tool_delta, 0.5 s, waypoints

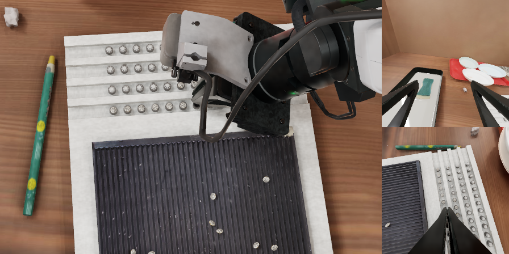R 65 695 273, -56 83 6, 9 0 100, 5. L -254 552 242, -3 9 100, 99 -11 4, 95. Camera 730, 7 94 33, 100 -7 0

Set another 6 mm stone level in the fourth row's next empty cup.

R503497499502503499497 L500500500500500500500
